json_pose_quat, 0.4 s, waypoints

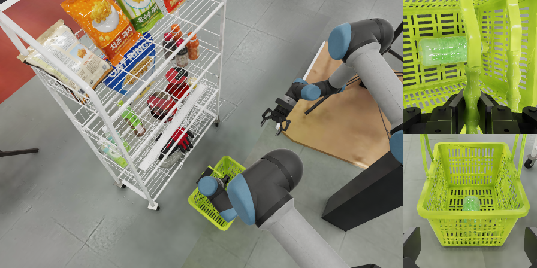R 540 -324 354, 12 86 -50, 99 -14 0, 85. L 595 61 316, -8 -42 -91, -16 -89 42, 8. Camera 437 509 1620, 27 -43 -86, -85 -53 0
{"right": {"position": [0.540, -0.324, 0.354], "rotation": [0.330, -0.652, -0.568, -0.377], "gripper": 0.085}, "left": {"position": [0.595, 0.061, 0.316], "rotation": [0.215, 0.972, -0.089, -0.020], "gripper": 0.008}}

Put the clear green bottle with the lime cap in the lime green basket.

{"left": {"position": [0.596, 0.064, 0.322], "rotation": [0.215, 0.972, -0.088, -0.021], "gripper": 0.030}}
